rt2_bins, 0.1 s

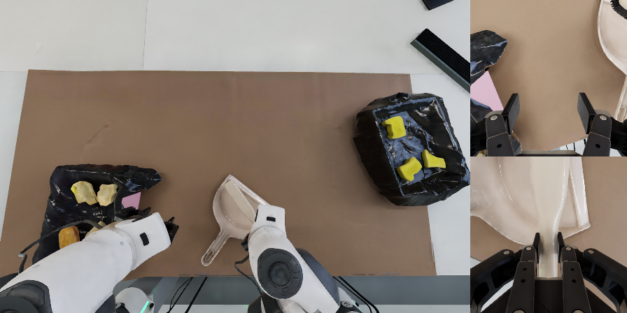R 338 -86 100, 0 -5 -100, 60 -80 4, 24. L 390 198 215, 14 -4 -99, -38 -93 -2, 66. Camera 474 6 761, 14 -2 -99, 0 -100 2

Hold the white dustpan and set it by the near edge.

0 128 128 128 129 127 127 254 128 128 128 128 128 128 63
